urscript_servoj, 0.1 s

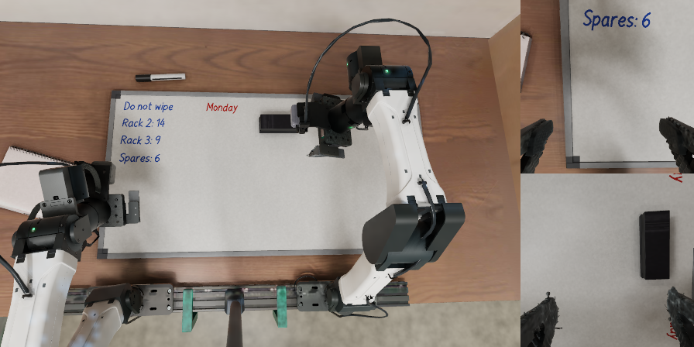R joints 1 118 105 -81 -23 -90, 380 -178 168, -5 37 -93, 100 2 -4, 91. L joints 8 64 42 -50 2 7, 228 278 123, 32 1 -95, 1 -100 0, 91. Camera 147 -3 847, 20 -7 -98, -1 -100 7
servoj([0.0144, 2.0510, 1.8339, -1.4064, -0.3927, -1.5776]) # right
rq_move(2) # right
servoj([0.1310, 1.1177, 0.7366, -0.8722, 0.0413, 0.1290]) # left
rq_move(3) # left

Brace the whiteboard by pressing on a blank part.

servoj([0.0140, 2.0541, 1.8373, -1.4103, -0.4130, -1.5792]) # right
rq_move(1) # right
servoj([0.1326, 1.1150, 0.7389, -0.8735, 0.0394, 0.1309]) # left
rq_move(0) # left
